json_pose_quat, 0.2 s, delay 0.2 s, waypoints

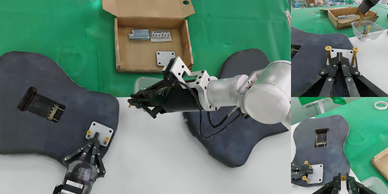R 415 69 133, 24 56 -80, 86 -50 -10, 11. L 331 171 62, 88 -33 -34, -35 -94 0, 0. Camera 136 198 885, 35 -19 -92, -8 -98 18
{"right": {"position": [0.415, 0.069, 0.133], "rotation": [0.198, -0.830, -0.457, -0.251], "gripper": 0.011}, "left": {"position": [0.331, 0.171, 0.062], "rotation": [0.104, 0.805, -0.147, 0.566], "gripper": 0.000}}

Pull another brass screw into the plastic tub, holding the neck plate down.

{"right": {"position": [0.456, -0.010, 0.093], "rotation": [0.196, -0.855, -0.412, -0.247], "gripper": 0.000}, "left": {"position": [0.331, 0.172, 0.061], "rotation": [0.104, 0.804, -0.146, 0.567]}}
